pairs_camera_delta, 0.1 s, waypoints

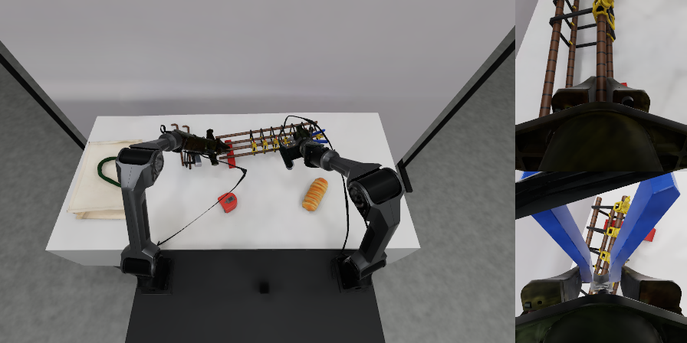R 165 -116 1009, 1 -31 95, 38 88 28, 43. L -128 -87 1087, 65 7 75, 19 95 -25, 12. Camera 1003, 1 -51 -86

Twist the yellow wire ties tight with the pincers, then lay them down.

R: position x=+6 y=+12 z=+4 rotation rx=-3.4 ry=-5.3 rz=+21.8 grip=-43 | L: position x=+0 y=+0 z=+0 rotation rx=-0.6 ry=-0.3 rz=-0.3 grip=-12
